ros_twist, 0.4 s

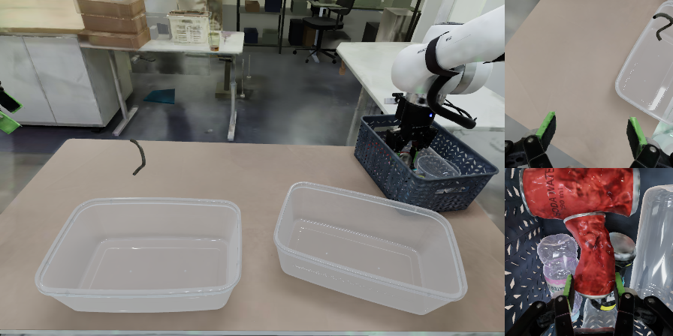R 584 -434 68, -7 -2 -100, 18 -98 0, 50. L 388 419 270, 17 -47 -87, -88 -47 8, 83. Camera -94 20 545, 79 -4 -61, -2 -100 4

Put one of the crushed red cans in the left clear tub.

right_twist: {linear: {x: -0.009, y: -0.009, z: 0.132}, angular: {x: 0.00, y: 0.00, z: 0.00}}
right_gripper: {position: 0.010}
left_twist: {linear: {x: 0.000, y: 0.000, z: 0.000}, angular: {x: 0.00, y: 0.00, z: 0.00}}
left_gripper: {position: 0.083}
